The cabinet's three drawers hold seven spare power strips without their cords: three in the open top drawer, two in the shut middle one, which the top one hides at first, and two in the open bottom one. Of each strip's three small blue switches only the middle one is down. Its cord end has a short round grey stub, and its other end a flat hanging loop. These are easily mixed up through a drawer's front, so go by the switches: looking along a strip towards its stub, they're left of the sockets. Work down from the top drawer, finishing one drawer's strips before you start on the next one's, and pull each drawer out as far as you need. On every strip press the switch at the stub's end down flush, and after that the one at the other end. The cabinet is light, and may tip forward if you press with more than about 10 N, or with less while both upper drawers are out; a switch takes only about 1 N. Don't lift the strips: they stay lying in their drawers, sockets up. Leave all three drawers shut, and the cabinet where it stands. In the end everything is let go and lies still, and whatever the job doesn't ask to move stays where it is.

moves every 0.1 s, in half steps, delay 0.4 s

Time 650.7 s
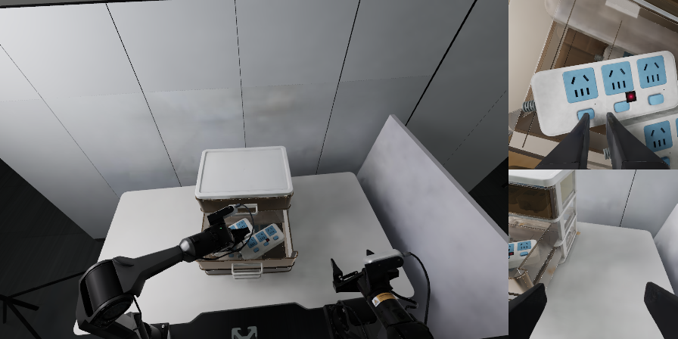C548 R565666315487546588598491520100 L473698341497592538591486540016

L498508500
L498506500
L498504500
L498504500
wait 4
L498472498505500492500
L498440498511500485500
L500440500511500485500
L508450503509500487500
L529466516509506491500
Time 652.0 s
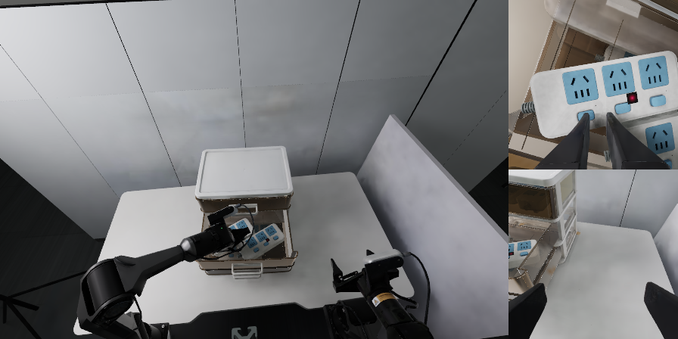C548 R565666315487546588598491520100 L473698342497592538591486540016

L550470528511510493500
L587482547518530495500
L612498561524548502500
L597500548526552504500
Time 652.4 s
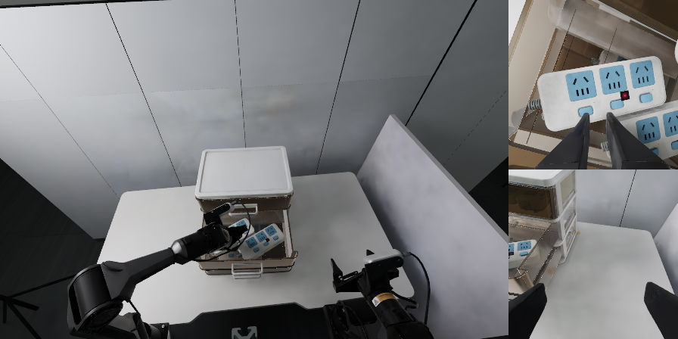C548 R565666315487546588598491520100 L473693342502591541590481539016

L570494531524548504500
L541484515516530501500
L524480506510516499500
L514484499504506498500
